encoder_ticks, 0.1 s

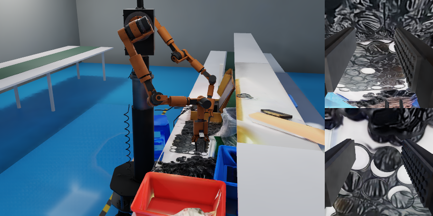R joints 117 -74 -117 -65 25 82 102, 372 -309 53, 3 0 -100, -100 -6 -3, 44. L joints -127 -108 128 -14 -50 54 -78, 451 41 77, -19 -46 -87, 92 -39 1, 37. Torso joints 192. Base. Camera 132 -1903 909, 0 94 -34, 100 0 0
3376,1209,721,1313,2331,2982,3210,44,601,817,3510,1892,1479,2663,1159,37,192,0,0,2048

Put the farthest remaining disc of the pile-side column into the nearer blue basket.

3379,1184,715,1344,2323,2981,3263,45,601,817,3510,1892,1479,2663,1159,38,192,0,0,2048
